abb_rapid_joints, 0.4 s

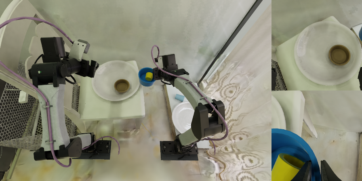R joints 16 89 68 -27 -6 7, 405 -114 533, 61 28 -74, 25 -95 -16, 10. L joints 7 72 103 -74 20 18, 291 224 748, 71 -27 -65, -35 -94 0, 90. Camera -132 20 1257, 49 -2 -87, 1 -100 2
T_ROB_R: MoveAbsJ [16.3,88.8,68.0,-27.1,-6.0,7.2], vmax, fine, tool0;
T_ROB_R: g_MoveTo 9.7;
T_ROB_L: MoveAbsJ [6.9,72.2,102.8,-74.5,20.5,18.1], vmax, fine, tool0;
T_ROB_L: g_MoveTo 89.6;

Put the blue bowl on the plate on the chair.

T_ROB_R: MoveAbsJ [34.1,103.6,88.2,-36.4,13.6,27.5], vmax, fine, tool0;
T_ROB_R: g_MoveTo 0.0;
